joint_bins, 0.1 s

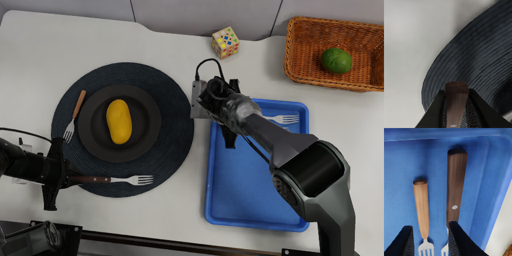R joints 38 123 -85 -23 63 -37, 343 -101 63, 15 -30 -94, 99 3 15, 25. L joints 23 83 -21 -35 49 -42, 155 276 57, 4 -41 -91, 100 10 0, 15. Camera 11 -20 956, 32 3 -95, 10 -99 0

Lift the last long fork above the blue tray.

125 120 135 132 126 142 91 113 130 121 128 124 114 0
